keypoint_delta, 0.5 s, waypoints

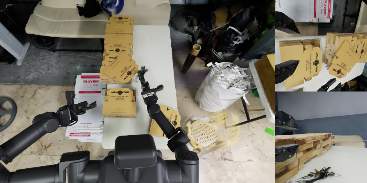R 25 1084 620, -32 9 94, 3 100 -9, 41. L -306 996 343, 34 75 57, 94 -32 -14, 71. Camera 1241, 1 92 39, 100 -1 0

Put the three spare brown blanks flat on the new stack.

R484493538503514499502485502 L500500500495501501504499499
